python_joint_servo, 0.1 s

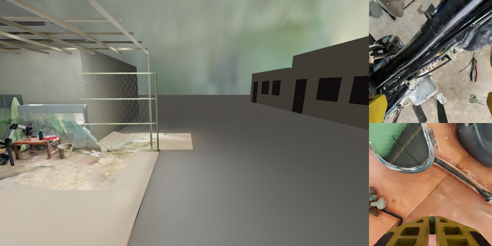R joints -64 124 95 -37 -22 -47, 273 -735 65, 49 -17 -85, -23 -97 7, 5. L joints 14 78 97 -84 6 10, 273 359 305, 43 0 -90, 3 -100 1, 94. Camera -4521 732 1173, 48 -85 -22, -87 -49 0
right.servo_j([-1.119, 2.172, 1.651, -0.641, -0.377, -0.826])
right.gripper.move(0.005)
left.servo_j([0.237, 1.357, 1.689, -1.466, 0.097, 0.182])
left.gripper.move(0.094)

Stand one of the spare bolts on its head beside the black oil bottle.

right.servo_j([-1.217, 2.074, 1.392, -0.057, -0.564, -0.575])
right.gripper.move(0.000)
